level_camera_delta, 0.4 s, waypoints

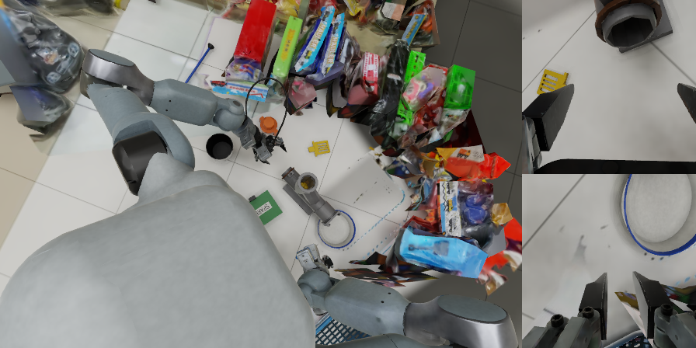R 228 1052 -145, 29 95 14, 85 -32 41, 23. L 67 1055 242, 57 77 -29, -78 40 -48, 85. Camera 1191, 0 99 16, 100 0 0

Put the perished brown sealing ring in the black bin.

R500500500500500500501 L505495465471493482501
